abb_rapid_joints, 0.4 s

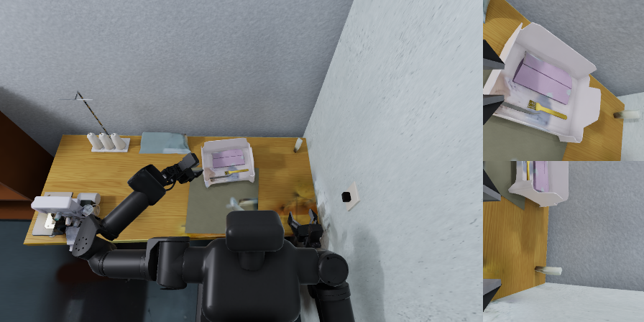R joints 68 -9 -5 -149 -9 1 3, 258 -220 177, 96 16 -24, 16 -99 -2, 78. L joints -14 70 -14 -133 43 51 -22, 443 221 200, 53 -49 -69, -81 -54 -24, 27. Camera -131 35 1338, 48 0 -88, 1 -100 1
T_ROB_R: MoveAbsJ [67.9,-9.3,-5.2,-149.4,-8.9,0.9,3.4], vmax, fine, tool0;
T_ROB_R: g_MoveTo 77.8;
T_ROB_L: MoveAbsJ [-13.7,70.1,-14.0,-132.6,43.0,51.2,-21.9], vmax, fine, tool0;
T_ROB_L: g_MoveTo 27.4;

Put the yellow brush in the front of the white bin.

T_ROB_R: g_MoveTo 78.3;
T_ROB_L: MoveAbsJ [-12.3,69.1,-12.5,-133.1,41.6,52.1,-22.8], vmax, fine, tool0;
T_ROB_L: g_MoveTo 28.2;
